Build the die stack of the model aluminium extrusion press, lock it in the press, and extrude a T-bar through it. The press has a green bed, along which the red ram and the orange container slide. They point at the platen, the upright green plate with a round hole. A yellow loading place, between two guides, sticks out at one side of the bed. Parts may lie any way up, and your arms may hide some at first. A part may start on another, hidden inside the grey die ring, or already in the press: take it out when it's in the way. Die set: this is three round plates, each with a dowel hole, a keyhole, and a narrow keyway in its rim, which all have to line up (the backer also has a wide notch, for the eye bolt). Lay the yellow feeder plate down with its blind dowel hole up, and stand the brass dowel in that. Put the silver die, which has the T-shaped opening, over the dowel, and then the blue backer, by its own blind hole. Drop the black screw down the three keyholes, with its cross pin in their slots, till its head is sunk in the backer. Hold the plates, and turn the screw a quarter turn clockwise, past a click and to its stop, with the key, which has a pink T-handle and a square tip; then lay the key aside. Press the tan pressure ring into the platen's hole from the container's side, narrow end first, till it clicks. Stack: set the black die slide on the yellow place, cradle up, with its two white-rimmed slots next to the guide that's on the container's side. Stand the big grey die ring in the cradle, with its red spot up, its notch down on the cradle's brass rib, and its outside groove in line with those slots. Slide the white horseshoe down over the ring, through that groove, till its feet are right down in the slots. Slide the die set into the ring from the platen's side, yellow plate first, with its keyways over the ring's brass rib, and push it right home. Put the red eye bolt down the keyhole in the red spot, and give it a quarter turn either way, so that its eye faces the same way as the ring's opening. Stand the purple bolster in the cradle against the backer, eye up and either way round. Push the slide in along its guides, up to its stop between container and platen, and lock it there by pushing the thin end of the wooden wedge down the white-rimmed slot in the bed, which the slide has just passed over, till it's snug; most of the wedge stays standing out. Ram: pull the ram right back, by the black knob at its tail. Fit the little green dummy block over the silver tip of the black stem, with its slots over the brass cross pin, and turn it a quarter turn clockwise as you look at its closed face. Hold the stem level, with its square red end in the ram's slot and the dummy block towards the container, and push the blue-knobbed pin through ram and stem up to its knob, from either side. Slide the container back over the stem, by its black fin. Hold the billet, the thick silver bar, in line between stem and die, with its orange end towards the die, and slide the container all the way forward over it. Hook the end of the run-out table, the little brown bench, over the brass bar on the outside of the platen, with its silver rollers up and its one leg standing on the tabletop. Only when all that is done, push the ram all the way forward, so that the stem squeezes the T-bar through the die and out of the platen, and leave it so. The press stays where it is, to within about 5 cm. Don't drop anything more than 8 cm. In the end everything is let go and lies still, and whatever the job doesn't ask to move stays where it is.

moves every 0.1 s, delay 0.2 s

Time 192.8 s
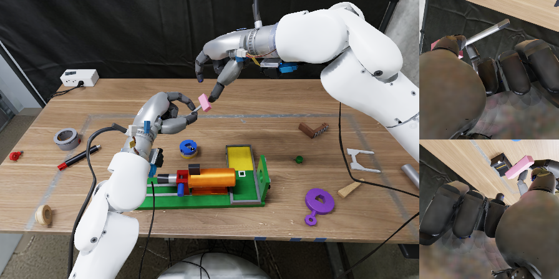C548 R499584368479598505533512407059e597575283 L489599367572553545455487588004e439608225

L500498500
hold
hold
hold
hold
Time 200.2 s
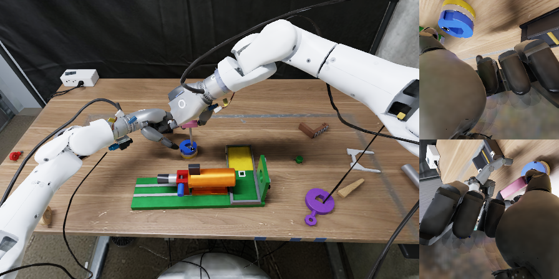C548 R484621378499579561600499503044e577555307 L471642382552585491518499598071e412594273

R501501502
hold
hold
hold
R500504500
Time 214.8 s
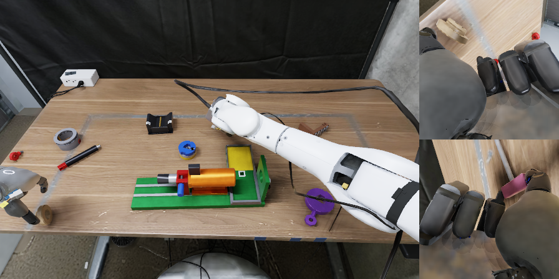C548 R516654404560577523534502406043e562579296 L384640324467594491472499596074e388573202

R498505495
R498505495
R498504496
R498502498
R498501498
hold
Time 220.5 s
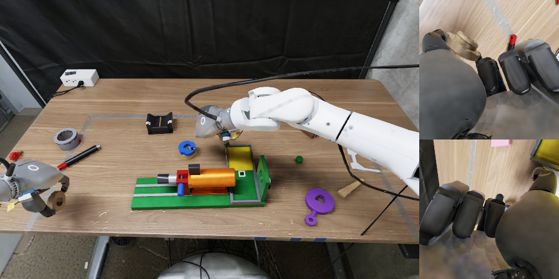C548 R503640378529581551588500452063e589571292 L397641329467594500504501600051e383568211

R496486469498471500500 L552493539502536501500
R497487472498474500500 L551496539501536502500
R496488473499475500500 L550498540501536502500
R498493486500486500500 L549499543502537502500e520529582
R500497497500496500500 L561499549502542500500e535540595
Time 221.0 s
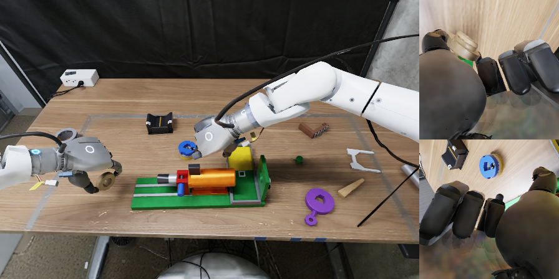C548 R499633359497583555600501504063e595561295 L425641343474595519561501579051e375560242

L574500554502545498500e547533608
R501502500 L581501556502547498500e557515619
R502502500 L576504551501543499500e559497612
R501502500 L567506544500538500500e560484600
L542501529500524501500e542483565
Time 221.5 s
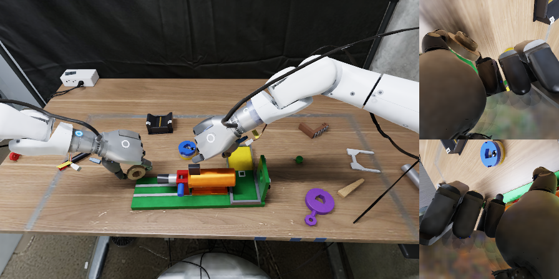C548 R499632357493583555599501512063e595558296 L444648357487594531592500539051e386569271

L519491519501510501500e520487530
L502492510
L499496504
L500498502
L500497503
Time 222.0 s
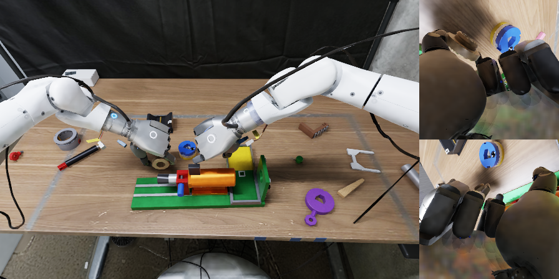C548 R499632357493584555599501512063e595558296 L458649365495594533599500513051e400566293

L500497503
L500498502
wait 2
L499502501
L498504501501500499500
L498507500
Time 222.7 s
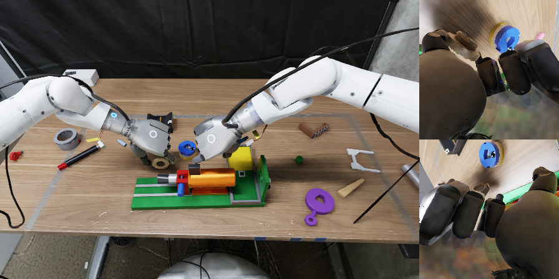C548 R499632357493584555599501512063e595558296 L458649366496594533599500513051e400566294

L498509498
L498508498
L500506499e499496502
L501505499e499495502
L496504500
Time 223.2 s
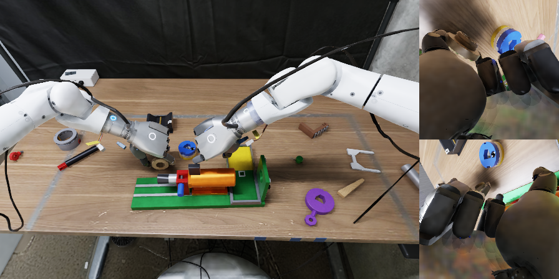C548 R499632357493584555599501512063e595558296 L458651366497594534599499513051e400566293

L496503501
L497504500
L497505500
L498506499
L500500500500500500500
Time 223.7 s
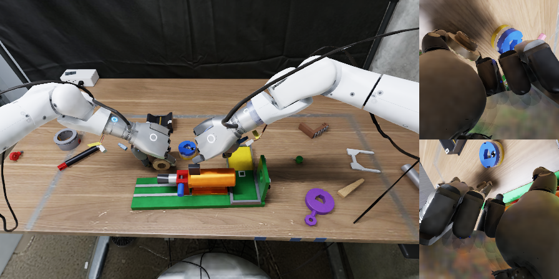C548 R499632357493584555599501512063e595558296 L458652366497594534599498513051e400565294

hold
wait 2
L500501500500500500526
L500501500500500500526
L500501500500500500513
hold
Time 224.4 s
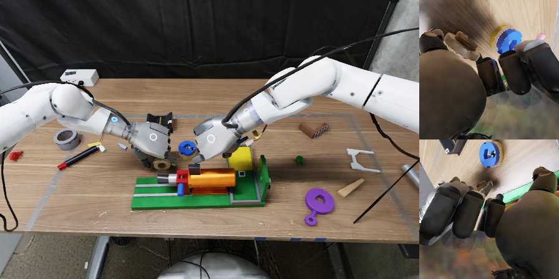C548 R499632357493584555599501512063e595558296 L458652366498594534599498513064e400565294

hold
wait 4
L500489497
L500479495
L499476504501494501500
L498479512501487501500
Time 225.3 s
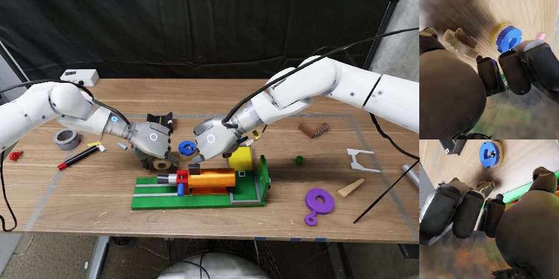C548 R499632357493584555599501512063e595558296 L459650365498594534599498513072e400565293

L498486523501479501500
L496493531501472502500e497511490
R485500502 L499497535501468502505e501515489
R469500504 L497498537501467503505
R450504504 L500498537501466502505
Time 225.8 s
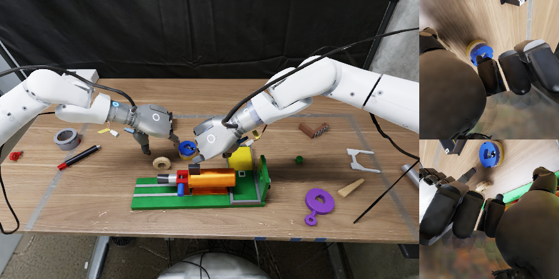C548 R499632357493583555599500512063e594559297 L458642377483593532588500547073e398568289

R442509506 L505497537501466501500
R439515505 L506496538501466500500
R442519505 L508494538501466500500
R449523504 L508494536501469500500
R453524504 L509494534501472500500
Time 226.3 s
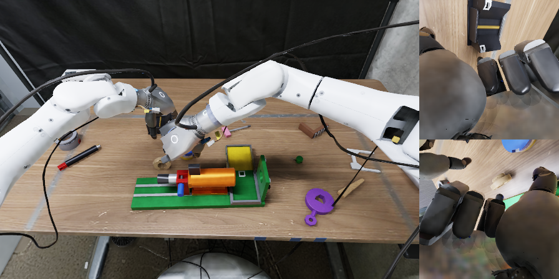C548 R475637361493583555599500512063e576562304 L456641397462591516543502590078e406577289

R473515502 L507494533501474500500
R490504499 L508494531501475500500
L507495518501486500500
L508496506500497500500
L501499501
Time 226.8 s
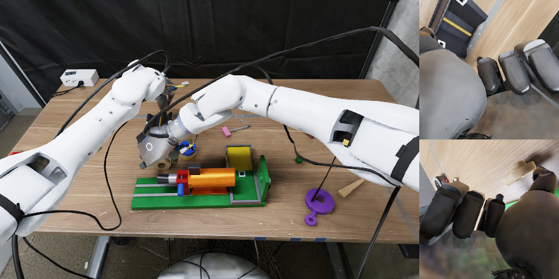C548 R460644362493584554599500512063e560564306 L457639413457590498496501600078e426580298

hold
hold
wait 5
R500508503499501499500 L494508500
R499516506499502499500 L489517499
R498518504 L485523498
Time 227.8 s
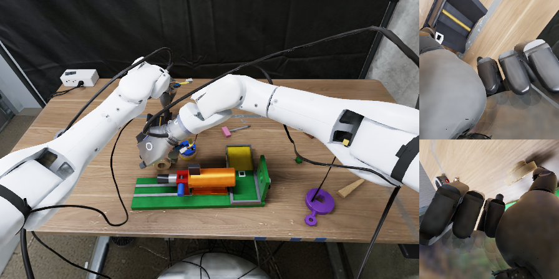C548 R461644363493584554599501512063e560564306 L458639414457590497495501600078e428579299

R497514500 L485522497
R497511499500500500500 L488516497
R497508499 L491513498
R497508498 L492512498
R498507498 L493510498
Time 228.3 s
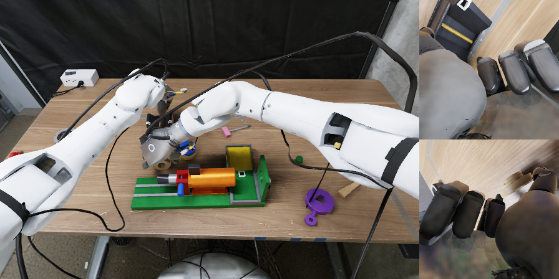C548 R461650366495584555600500509063e556565306 L453647414457590497495501600078e428580298

R498506498 L494508498
R498504497499500499478 L493508499
R497503497499500499478 L493508499
R497501497500499500493 L493509498
R498501497500499500494 L495506498
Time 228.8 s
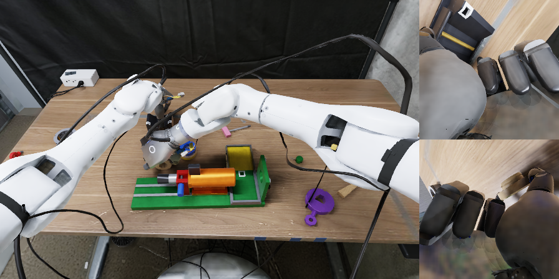C548 R461652366495584554600500509052e555565305 L451650414457590497495501600078e428581297

R498501497500499500494 L496504498500499500477
R500502498500500500504 L498502499500499500477
R500502498 L498502500500499500493
L498502499500500500494
L498501499500500500494
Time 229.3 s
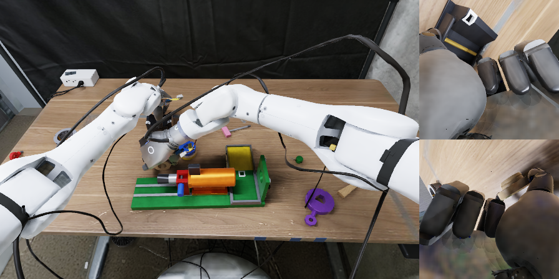C548 R460652366495584554600500510052e554565305 L450652413457590497495501600065e427581297

L498502499500500500494
L499502499500500500504
L499501499
L499501499
L499501499
L499501499
L499501499
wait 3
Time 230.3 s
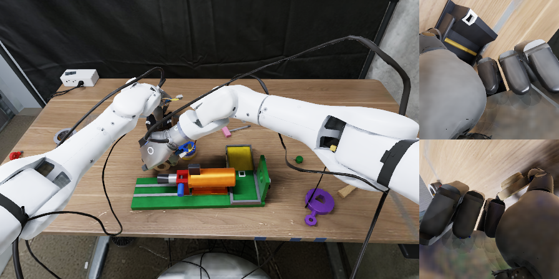C548 R460652365495584554600500509052e555566305 L450652413458591498495500600065e427581297

hold
R501501500500500500514
R501500500500500500513
R500500500500500500507
R497497500
R496497500
R497497500
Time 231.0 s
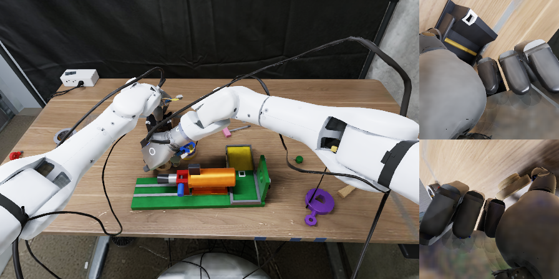C548 R461653365496584554600499509059e555566305 L450652413458591498495500600065e427581297

R497497498
R498498496
R500499497500500500482
R502501500499500500482
R501500500499500500494
R501500501500500500495
